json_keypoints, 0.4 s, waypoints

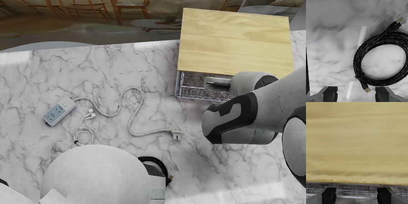R 537 -250 144, 54 -3 -84, -16 -98 -7, 50. L 251 37 86, 11 -44 -89, 96 27 -1, 44. Camera 87 40 960, 45 -4 -89, -9 -100 0
{"right": {"points": [471.7, -247.1, 244.4, 542.5, -215.8, 146.2, 531.5, -284.7, 141.3]}, "left": {"points": [237.3, 89.9, 192.5, 282.0, 45.6, 85.4, 219.8, 28.5, 85.9]}}

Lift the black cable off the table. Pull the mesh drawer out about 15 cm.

{"right": {"points": [475.6, -247.0, 237.5, 546.2, -215.7, 139.2, 535.4, -284.8, 134.4]}, "left": {"points": [238.0, 83.0, 164.6, 283.2, 38.4, 57.8, 221.1, 21.4, 58.0]}}
